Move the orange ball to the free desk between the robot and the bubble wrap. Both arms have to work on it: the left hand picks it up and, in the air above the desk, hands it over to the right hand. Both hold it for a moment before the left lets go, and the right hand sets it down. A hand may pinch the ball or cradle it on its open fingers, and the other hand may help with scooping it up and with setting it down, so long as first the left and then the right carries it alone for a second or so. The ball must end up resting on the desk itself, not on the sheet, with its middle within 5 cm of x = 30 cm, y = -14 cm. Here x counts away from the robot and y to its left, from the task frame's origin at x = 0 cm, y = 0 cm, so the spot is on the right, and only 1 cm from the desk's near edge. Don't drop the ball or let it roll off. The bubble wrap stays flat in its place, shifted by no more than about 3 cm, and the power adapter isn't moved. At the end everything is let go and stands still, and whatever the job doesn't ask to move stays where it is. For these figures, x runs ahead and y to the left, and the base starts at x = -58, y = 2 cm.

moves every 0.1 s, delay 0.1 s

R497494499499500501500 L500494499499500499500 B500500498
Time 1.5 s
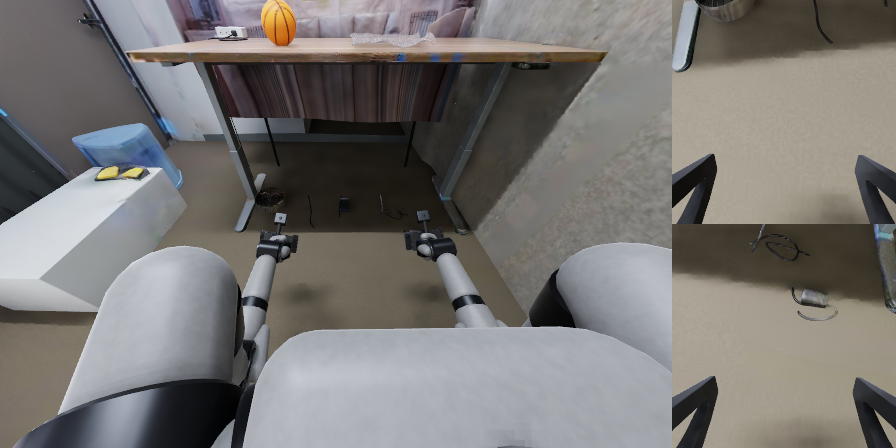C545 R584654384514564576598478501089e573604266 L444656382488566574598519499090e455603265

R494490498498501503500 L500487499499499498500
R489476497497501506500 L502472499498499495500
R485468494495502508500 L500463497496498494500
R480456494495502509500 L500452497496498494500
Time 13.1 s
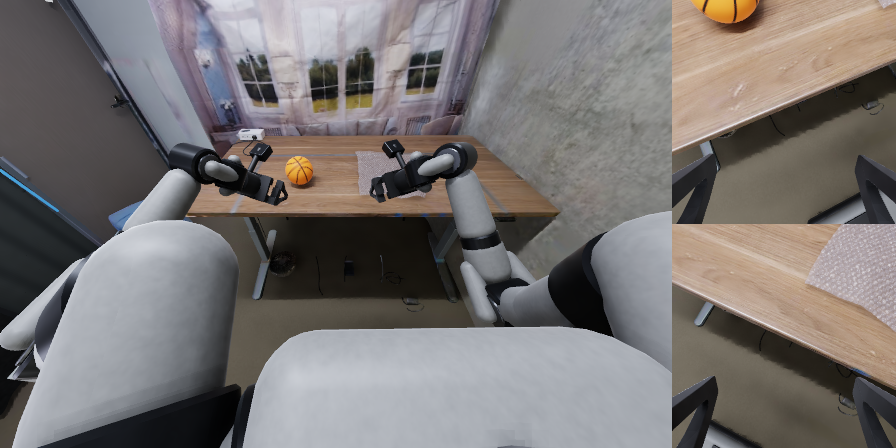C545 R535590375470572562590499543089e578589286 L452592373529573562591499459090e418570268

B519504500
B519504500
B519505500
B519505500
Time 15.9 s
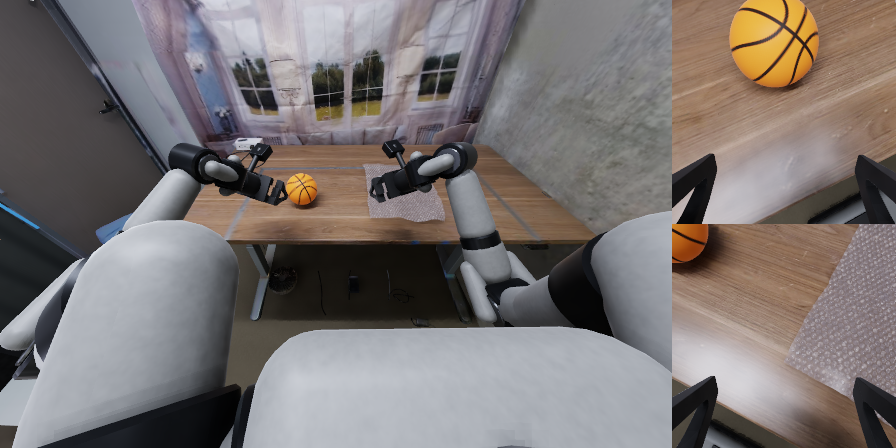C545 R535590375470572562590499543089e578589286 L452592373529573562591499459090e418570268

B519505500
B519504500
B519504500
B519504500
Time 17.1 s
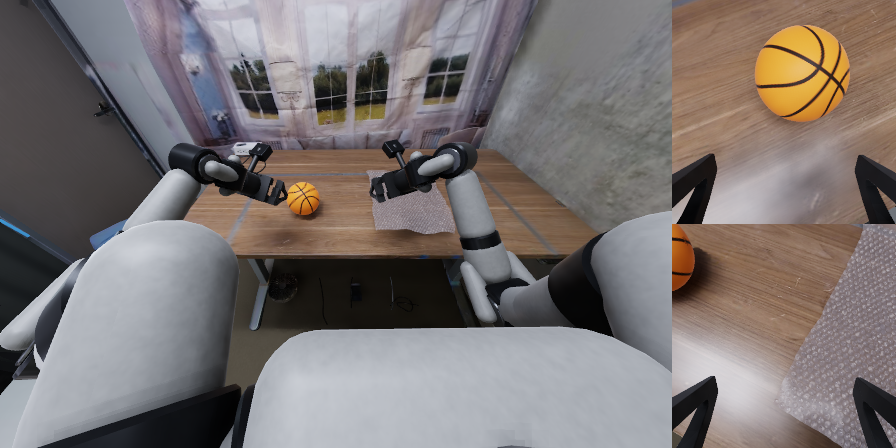C545 R535590375470572562590499543089e578589286 L452592373529573562591499459090e418570268

B519505500
B519505500
B519505500
B519505500
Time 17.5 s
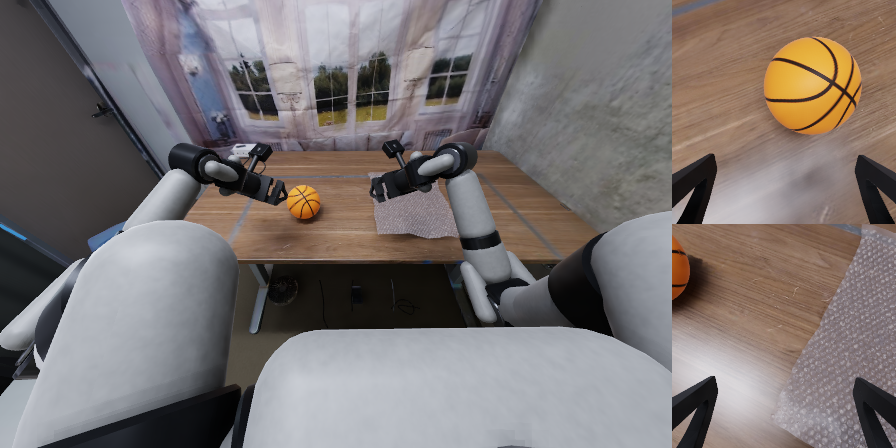C545 R535590375470572562590499543089e578589286 L452592373529573562591499459090e418570268

B519504500
B519504500
B519504500
B519505500
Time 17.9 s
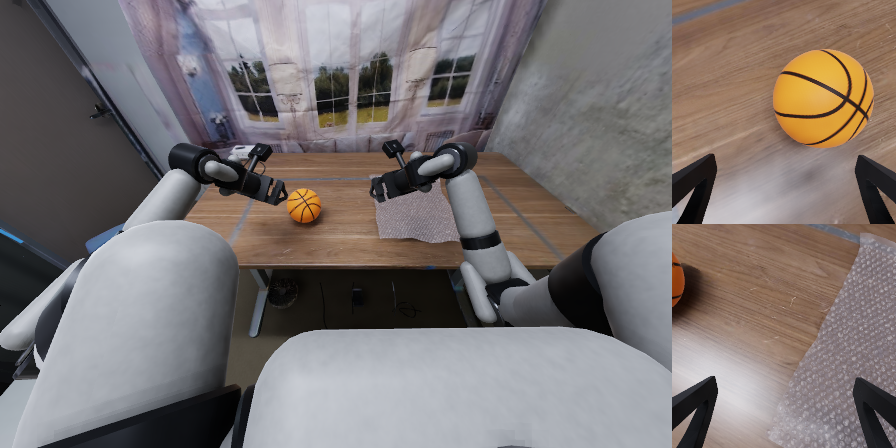C545 R535590375470572562590499543089e578589286 L452592373529573562591499459090e418570268

B519505500
B519505500
B519505499
B519504500
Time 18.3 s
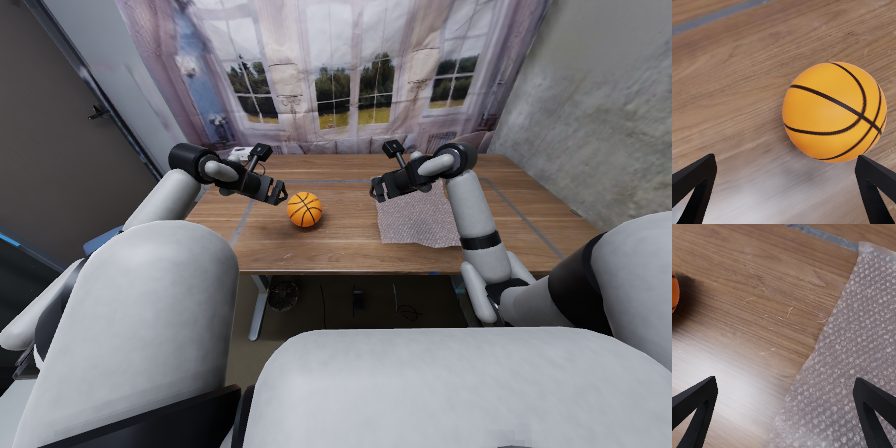C545 R535590375470572562590499543089e578589286 L452592373529573562591499459090e418570268

B519504500
B519504500
B519505500
B519505500
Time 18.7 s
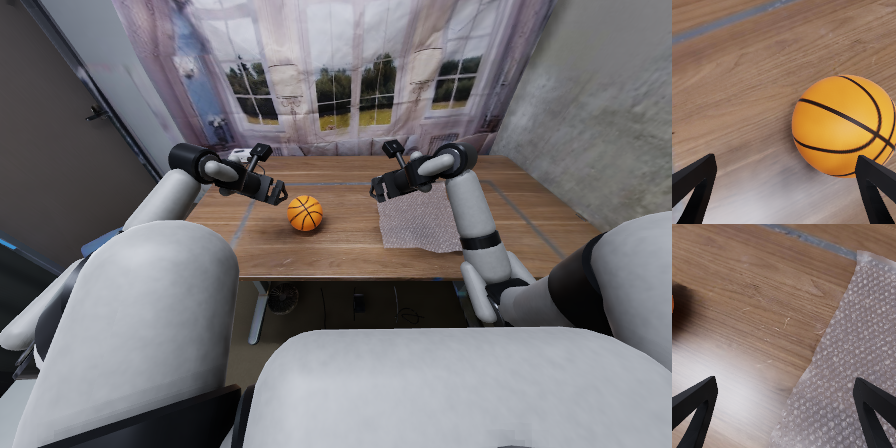C545 R535590375470572562590499543089e578589286 L452592373529573562591499459090e418570268

B519505500
B519505500
B519505500
B519504500
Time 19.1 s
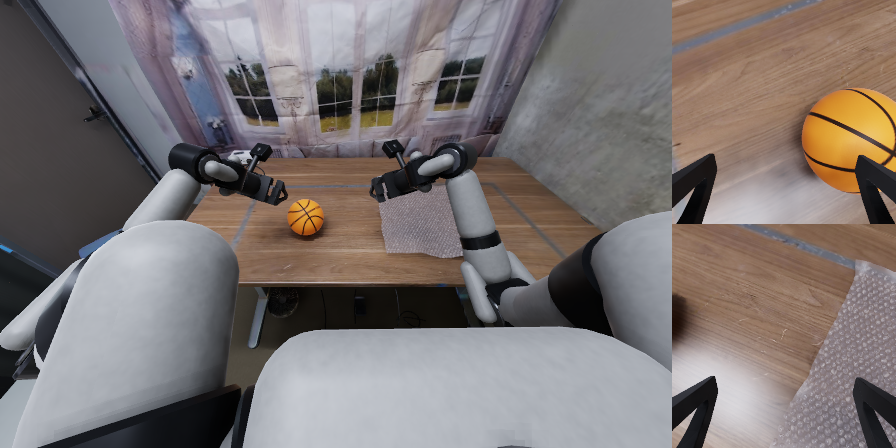C545 R535590375470572562590499543089e578589286 L452592373529573562591499459090e418570268

B519504500
B519504500
B514504500
B509503500
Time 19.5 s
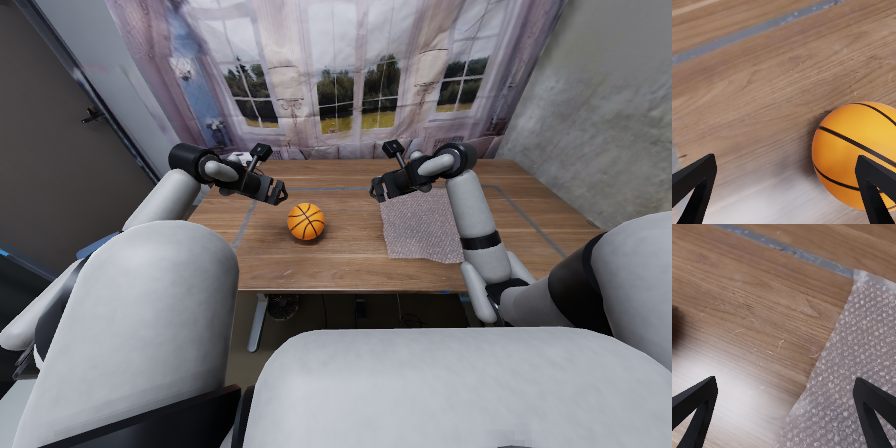C545 R535590375470572562590499543089e578589285 L452592373529573562591499459090e418570268

hold
hold
hold
hold
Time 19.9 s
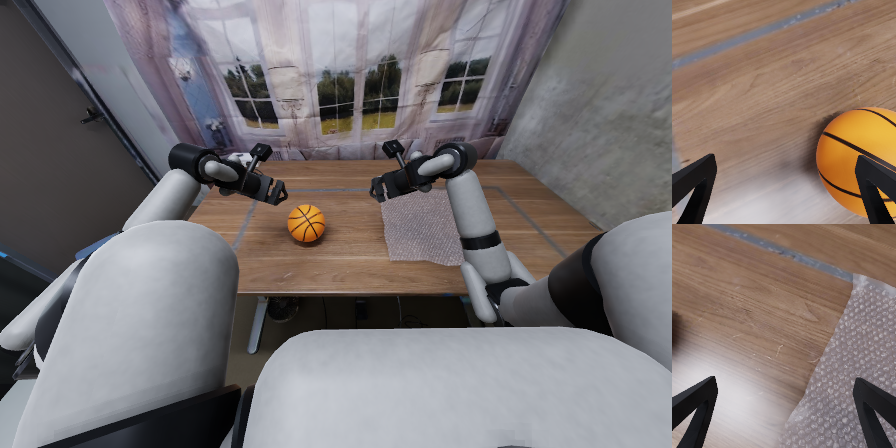C545 R535590375470572562590499543089e578588286 L452592373529573562591499459090e418570268

R491501499501496500500 L499502497501503500500
R482503499502491501500 L498504495501506499500
R471505498503485502500 L496510490501510499500
R469505500504483501500e523479503 L494511489503512499500
R482503501502489500500e513486503 L496509491502508500500
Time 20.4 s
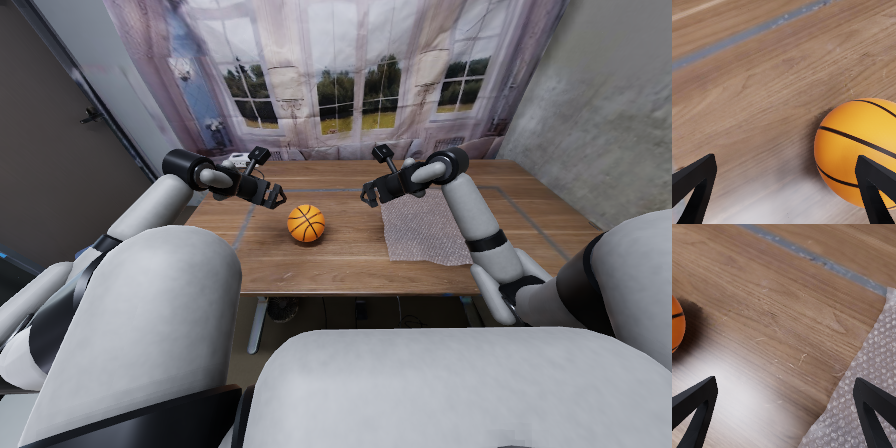C545 R526593374459570559582500557089e584585285 L452593372537570561587498450090e415567264

R482503502502489501500 L497512490501508499500
R473503501504484502500 L498510490502511498500
R468507498504481502500 L495514488502513498500
R473506501503482502500 L495516487502513498500
